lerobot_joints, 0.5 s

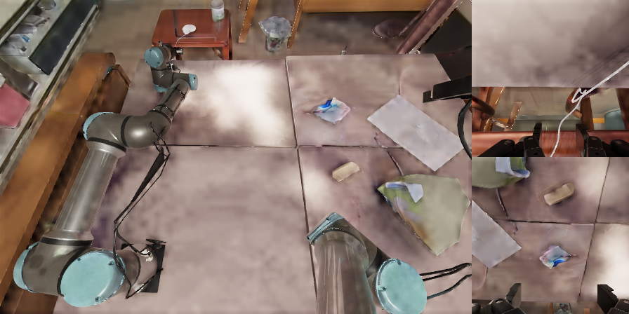R joints 46 -128 110 -96 -71 -42, 373 -423 448, 50 -3 -86, -2 100 -4, 88. L joints 83 -4 21 -168 -86 -2, 1091 393 51, 88 -3 -48, 3 100 0, 44. Camera 80 12 756, 43 2 -90, 2 -100 -1
{"right_j1.pos": 45.5, "right_j2.pos": -127.6, "right_j3.pos": 109.7, "right_j4.pos": -96.0, "right_j5.pos": -70.7, "right_j6.pos": -42.1, "right_grip.pos": 100, "left_j1.pos": 83.5, "left_j2.pos": -4.2, "left_j3.pos": 21.1, "left_j4.pos": -168.4, "left_j5.pos": -85.8, "left_j6.pos": -1.9, "left_grip.pos": 50}

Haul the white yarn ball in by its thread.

{"right_j1.pos": 45.5, "right_j2.pos": -127.6, "right_j3.pos": 109.7, "right_j4.pos": -96.0, "right_j5.pos": -70.7, "right_j6.pos": -42.1, "right_grip.pos": 100, "left_j1.pos": 83.4, "left_j2.pos": -2.1, "left_j3.pos": 16.9, "left_j4.pos": -166.2, "left_j5.pos": -85.2, "left_j6.pos": -2.6, "left_grip.pos": 27}
